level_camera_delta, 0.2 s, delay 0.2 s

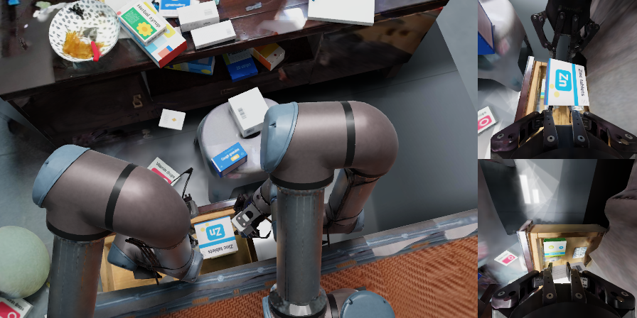R -9 1412 258, -46 85 -24, 26 -13 -96, 33. L -133 1409 226, 37 92 -14, 26 -25 -93, 32. Camera 1695, 0 95 32, 100 0 0

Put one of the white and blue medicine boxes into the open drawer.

R469516489501500501499 L470516487501500500499
